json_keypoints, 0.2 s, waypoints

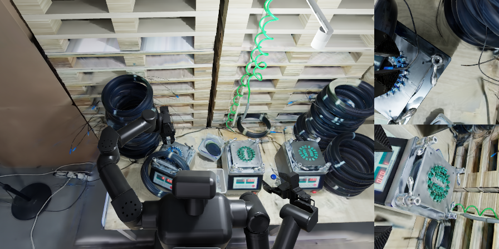R 264 -439 331, 75 31 -58, 37 -93 -2, 105. L 492 132 341, 1 0 -100, 17 -99 0, 20. Camera -197 29 1518, 57 -1 -82, -1 -100 0
{"right": {"points": [173.5, -476.2, 399.7, 240.6, -380.5, 331.5, 287.4, -496.6, 329.6]}, "left": {"points": [490.5, 132.3, 460.8, 495.1, 112.1, 340.9, 488.3, 151.8, 340.7]}}

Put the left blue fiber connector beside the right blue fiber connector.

{"left": {"points": [486.9, 125.2, 458.4, 491.1, 105.8, 338.5, 484.3, 144.9, 338.4]}}
